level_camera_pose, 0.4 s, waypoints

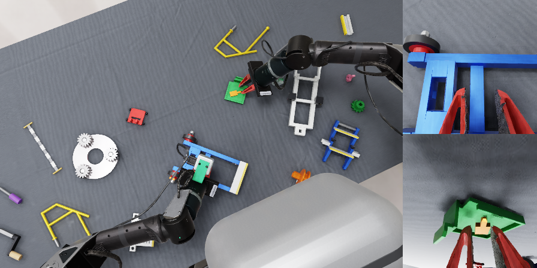R 132 888 362, -47 88 -6, 25 6 -97, 18. L 7 870 110, 26 71 65, 93 0 -37, 23. Camera 923, 0 97 23, 100 0 0
R533722340453588494525506403018 L502717278526571565593500463023

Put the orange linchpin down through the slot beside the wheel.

R531726339453588493524506403018 L502717278526571565593500463022
